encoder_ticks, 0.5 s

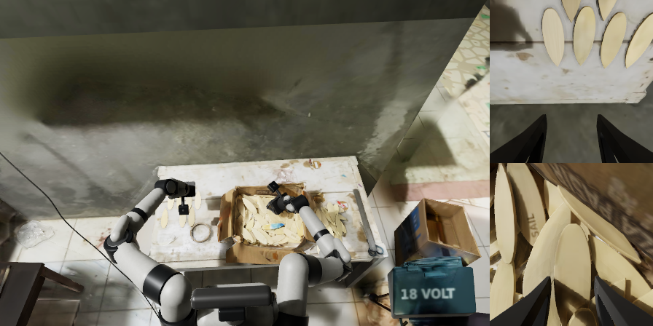R joints -20 41 -27 -96 31 47 -30, 512 -166 37, 33 51 -80, 63 -74 -21, 38. L joints -62 45 -65 -79 -75 -39 -31, 552 224 148, 45 1 -90, -1 100 0, 43. Camera -128 -41 1332, 57 -1 -82, -4 -100 -2
1822,2520,1745,961,2404,2586,1705,38,1343,2558,1305,1146,1195,1607,1692,43

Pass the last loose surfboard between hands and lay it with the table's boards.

1822,2509,1742,971,2397,2583,1706,37,1343,2558,1305,1146,1195,1607,1692,44
